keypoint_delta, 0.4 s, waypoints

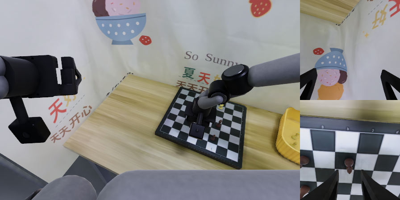R 175 479 331, 0 100 0, -93 0 36, 31. L -202 199 261, 0 62 78, -100 4 -4, 89. Base. Camera 542, 0 71 70, 100 0 0

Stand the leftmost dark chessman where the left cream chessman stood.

R502520500504500496496501500
